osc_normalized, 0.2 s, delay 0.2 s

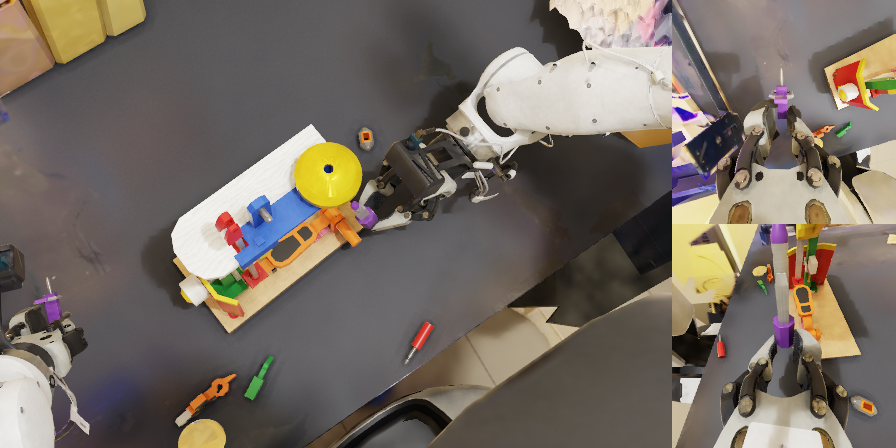R 396 -138 90, -2 94 -35, 100 0 -6, 22. L 476 247 177, 47 -17 -87, -34 -94 0, 12. Camera 208 46 1001, 22 -15 -96, -56 -83 0

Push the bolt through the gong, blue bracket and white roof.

[0.040, 0.041, 0.003, 0.062, -0.008, 0.010, 1.00, 0.000, 0.000, 0.000, 0.000, 0.000, 0.000, 1.00]
